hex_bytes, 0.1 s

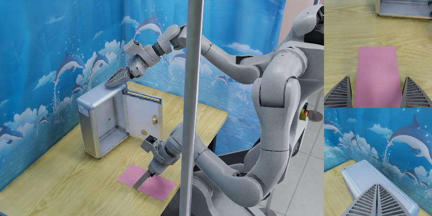R -219 904 1372, -81 55 -18, -22 -1 98, 0. L -67 1176 1123, -42 87 27, 54 -1 84, 118. Camera 1206, 0 60 80, 100 0 0

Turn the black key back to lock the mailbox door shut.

8027FD803800800800FFF84980678D7D78DA830001
